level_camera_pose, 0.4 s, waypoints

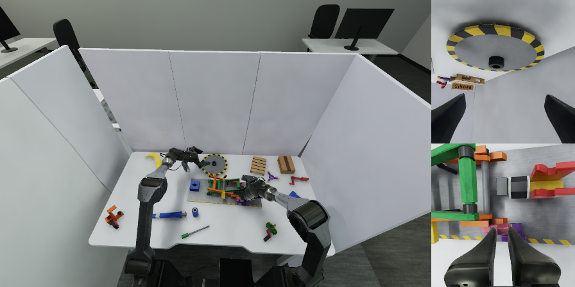R 150 888 432, -13 95 27, 98 16 -8, 14. L -73 847 672, 74 57 37, -46 3 89, 99. Camera 944, 0 73 68, 100 0 0
R538722358487595527598516492014 L482712418574557537454503589099

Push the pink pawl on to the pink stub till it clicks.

R537724357486595526598517492003 L482712418574557537454502589100
